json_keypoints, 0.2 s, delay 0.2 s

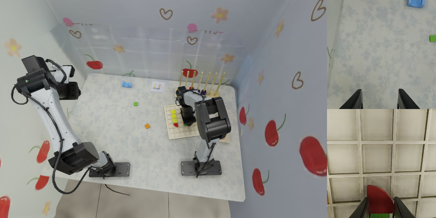R 253 -192 24, -8 -17 -98, -98 -14 10, 24. L 260 331 325, 51 1 -86, 1 -100 -1, 34. Camera -168 -46 914, 50 0 -87, -1 -100 -1
{"right": {"points": [262.7, -170.9, 142.3, 274.8, -188.4, 22.2, 231.7, -194.7, 26.7]}, "left": {"points": [198.6, 329.8, 428.4, 260.1, 304.1, 325.1, 259.6, 358.3, 325.5]}}

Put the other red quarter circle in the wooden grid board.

{"right": {"points": [264.0, -173.9, 141.0, 272.2, -191.2, 21.1, 235.2, -196.2, 25.2]}, "left": {"points": [198.7, 329.8, 428.4, 260.1, 304.7, 325.0, 259.6, 357.6, 325.4]}}
